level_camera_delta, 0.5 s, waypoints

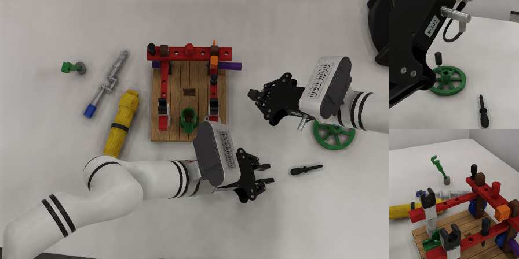R 107 910 324, -70 62 34, 44 0 90, 0. L 123 959 192, 75 65 16, 21 0 -98, 20. Camera 1018, 0 96 28, 100 0 0

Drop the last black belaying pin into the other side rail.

R500500500 L549525512500500499499
